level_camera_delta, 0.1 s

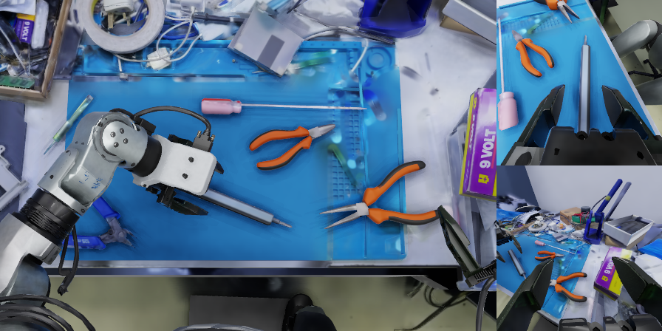R 271 674 94, -40 25 88, 91 3 41, 82. L -34 810 124, 66 71 -26, -36 -1 -93, 53. Camera 847, 2 98 19, 100 -2 0

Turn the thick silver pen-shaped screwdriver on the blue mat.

R500500500 L500507499500500501486
